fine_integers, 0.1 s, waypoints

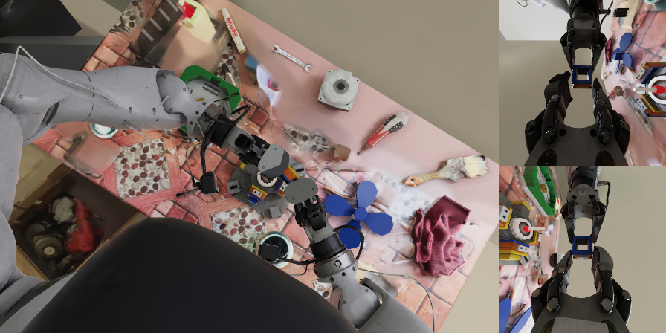R 332 -6 166, 51 86 1, 0 -1 100, 37. L 342 34 167, 0 -100 0, 0 0 -100, 36. Camera 198 8 1078, 13 8 -99, 54 -84 0
33245,-589,16638,5336,19076,19335,3656,34201,3409,16687,0,-22240,22179,3595

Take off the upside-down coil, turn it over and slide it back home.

33266,-641,16634,5354,19064,19318,0,34294,3388,16784,7,-22249,22177,5412
